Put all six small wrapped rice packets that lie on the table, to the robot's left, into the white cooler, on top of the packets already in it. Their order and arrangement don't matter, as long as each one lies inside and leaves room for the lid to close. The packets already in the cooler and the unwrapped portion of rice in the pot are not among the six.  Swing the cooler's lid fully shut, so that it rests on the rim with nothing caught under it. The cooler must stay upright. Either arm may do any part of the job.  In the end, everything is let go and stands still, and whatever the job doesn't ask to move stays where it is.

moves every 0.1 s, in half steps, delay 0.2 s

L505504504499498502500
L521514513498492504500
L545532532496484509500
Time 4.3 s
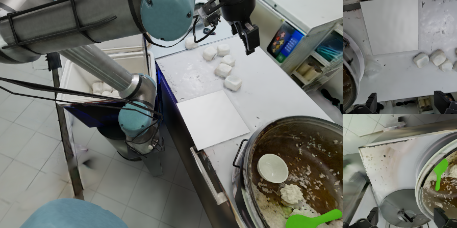C561 R600585180547588510476502597087 L555587358545589510475501597088

L572556556494474515500
L597584584490466520500
L614618615487456525500
L621654646483448530500
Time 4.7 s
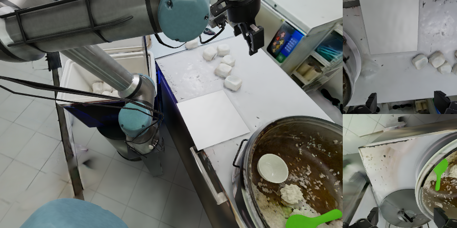C561 R600585180547588510476502597087 L559591361541591512470501595088

L594628622486458522500
L588656643484454524500
L575686664483450525500
L555654633485460520500
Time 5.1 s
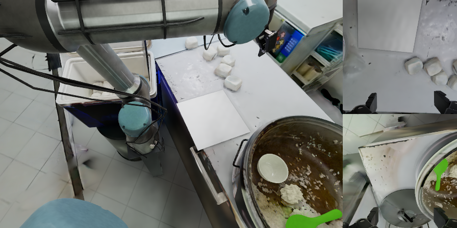C561 R600585180547588510476502597087 L573606375528595513452502588088

L543684657484454524500
L527708669482452523500
L516670637486460518500
L501692648483458519500
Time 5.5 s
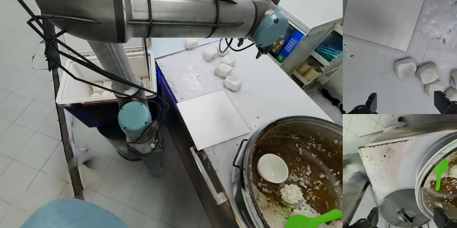C561 R600585180547588510476502597087 L581627393517598511437502577088

L487700646483458519500
L473704643482458518500
L466690627482462516500
L468650597486470512500
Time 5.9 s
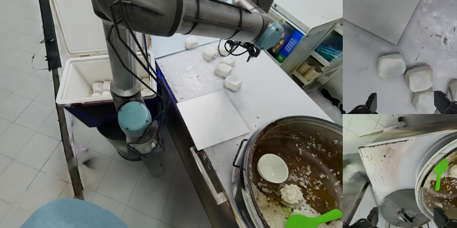C561 R600585180547588510476502597087 L582647409508599507425501566088

L476600563492480508500
L485560537496488505500
L492530520497494501500
L497514512
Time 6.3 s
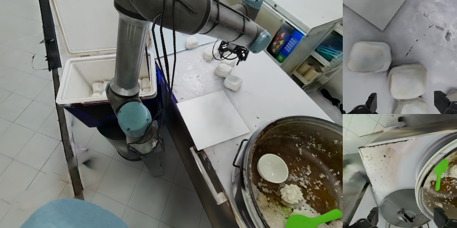C561 R600585180547588510476502597087 L578669424500600501416500554088

L500506506
L501502503
hold
hold
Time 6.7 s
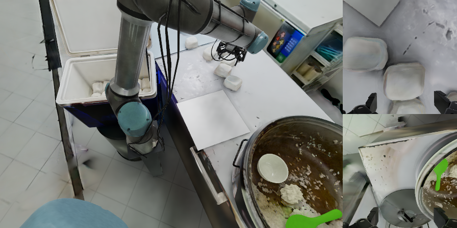C561 R600585180547588510476502597087 L577672425500600500415500552088

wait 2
L501500498500502500500
L502502494500508500500
L505502489500520500500
L508504482500532500500
L510506472502548501500
L513508464502560501500
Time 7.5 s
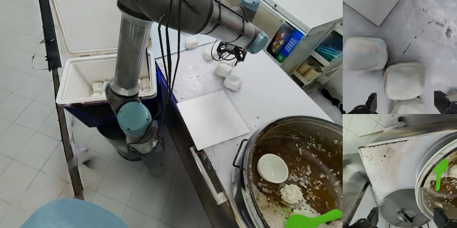C561 R600585180547588510476502597087 L577672425500600500416500555088

L515508459502572501500
L516510452502582501500
L517510449500590500500
L517512444500596500500
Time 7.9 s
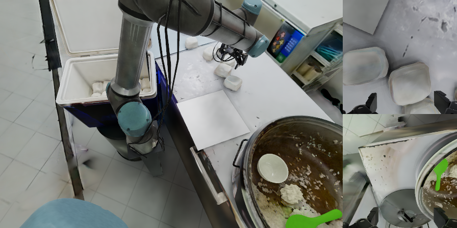C561 R600585180547588510476502597087 L579673421500600500432500573088

L518512442500600500500
L517512440500604500500
L517512440500604500500
L517512440500602500500
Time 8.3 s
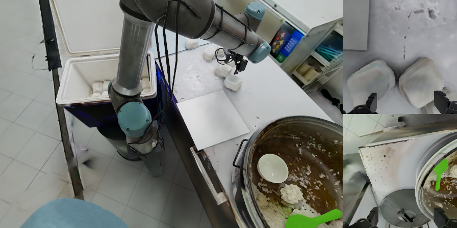C561 R600585180547588510476502597087 L581674415500600500465500594088

L516512442500600500500
L512510444500594500500
L511510448500588500500
L509508454500578500500
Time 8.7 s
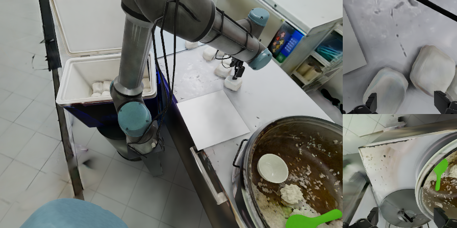C561 R600585180547588510476502597087 L583676408500600500507500600088

L508508460500568500500
L507506468500554500500
L504504476500540500500
L502502484500526500500
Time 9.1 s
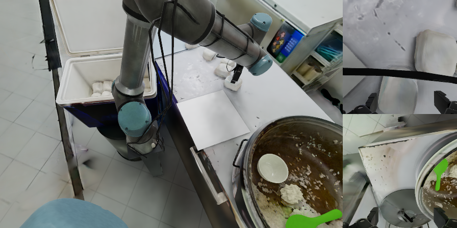C561 R600585180547588510476502597087 L584677402500600500540500592088

L500500489500514500500
L500500494500508500500
hold
hold
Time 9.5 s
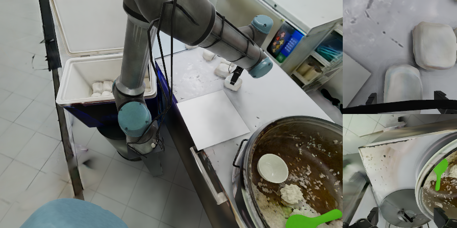C561 R600585180547588510476502597087 L585677400500600500552500586088

hold
hold
hold
L499512502
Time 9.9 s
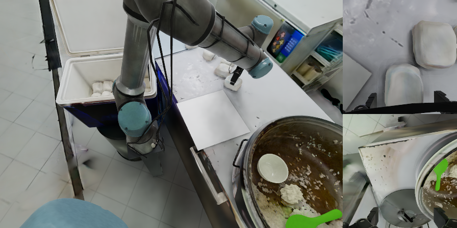C561 R600585180547588510476502597087 L585677400500600500553500585088

L499524502
L499536502
L499546502
L499550502
L499546502
L497536501
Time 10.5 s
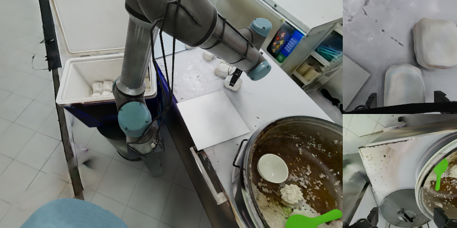C561 R600585180547588510476502597087 L585681400500600500553500585088

L497528501
L497516501500498500460
L499508502500498500460
L499502502500498500460
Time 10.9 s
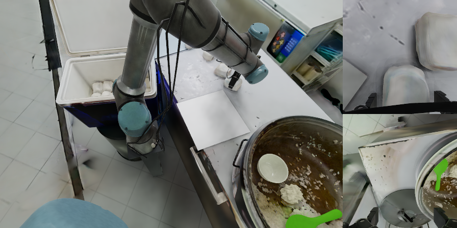C561 R600585180547588510476502597087 L585685400500600500553500585088

L499498502
L499494502499500502460
L497492501499500502460
L499482502499500502460
